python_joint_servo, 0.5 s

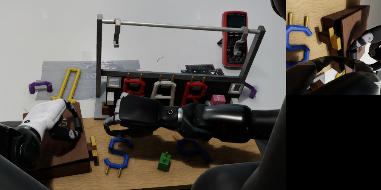R joints -62 -20 78 16 -40 -10 -24, 396 146 83, 9 67 -74, 4 73 68, 0, tips -6 97 165, -5 127 173, -16 96 119, -34 97 119, -51 98 109. L joints -81 64 -124 -21 -40 13 57, 431 214 77, 24 -57 -79, 97 6 25, 32, tips -14 92 170, -15 148 177, 1 103 122, 22 107 121, 38 110 118. Camera -115 202 719, 70 -17 -70, -14 -98 10
right.servo_j([-1.088, -0.343, 1.358, 0.284, -0.692, -0.170, -0.416])
right.gripper.move(0.000)
right.move_thumb(-0.006, 0.097, 0.165)
right.move_index(-0.005, 0.127, 0.173)
right.move_middle(-0.016, 0.096, 0.119)
right.move_ring(-0.034, 0.097, 0.119)
right.move_little(-0.051, 0.098, 0.109)
left.servo_j([-1.414, 1.115, -2.164, -0.374, -0.703, 0.220, 1.002])
left.gripper.move(0.032)
left.move_thumb(-0.014, 0.092, 0.170)
left.move_index(-0.015, 0.148, 0.177)
left.move_middle(0.001, 0.103, 0.122)
left.move_ring(0.022, 0.107, 0.121)
left.move_little(0.038, 0.110, 0.118)

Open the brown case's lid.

right.move_index(-0.005, 0.126, 0.173)
left.servo_j([-1.315, 1.257, -2.073, -0.293, -0.652, -0.147, 0.940])
left.gripper.move(0.024)
